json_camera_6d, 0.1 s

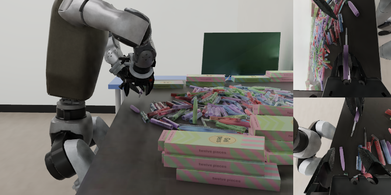R -31 -13 1031, -14 65 74, 97 -5 22, 55. L -24 -23 1145, 55 71 -44, -71 68 20, 11. Camera 258, -1 -98 -22
{"right": {"position": [-0.031, -0.013, 1.031], "rotation": [-0.179, -0.756, 0.629, 0.974, -0.047, 0.221], "gripper": 0.055}, "left": {"position": [-0.024, -0.023, 1.145], "rotation": [-0.439, -0.203, -0.875, -0.709, 0.676, 0.199], "gripper": 0.011}}

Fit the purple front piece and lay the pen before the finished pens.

{"right": {"position": [-0.033, -0.011, 1.020], "rotation": [-0.226, -0.729, 0.647, 0.961, -0.058, 0.271], "gripper": 0.056}, "left": {"position": [-0.024, -0.023, 1.145], "rotation": [-0.439, -0.203, -0.875, -0.710, 0.676, 0.199], "gripper": 0.000}}
